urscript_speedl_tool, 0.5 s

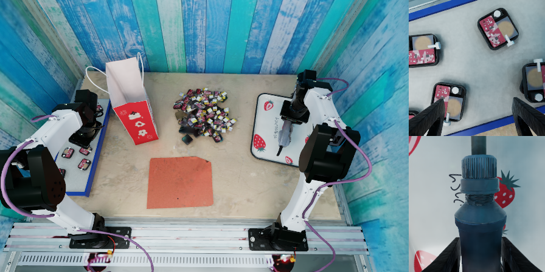R 358 753 484, 6 98 18, 94 0 -35, 32. L -446 753 392, -44 89 12, 29 1 96, 59. Camera 839, 1 88 47, 100 -2 0

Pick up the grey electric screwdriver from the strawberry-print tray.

speedl(in_tool([-0.111, 0.008, -0.024, -0.13, -0.01, 0.49]), a=5) # right
rq_move(255) # right
speedl(in_tool([0.000, 0.000, 0.000, 0.00, 0.00, 0.00]), a=5) # left
rq_move(91) # left
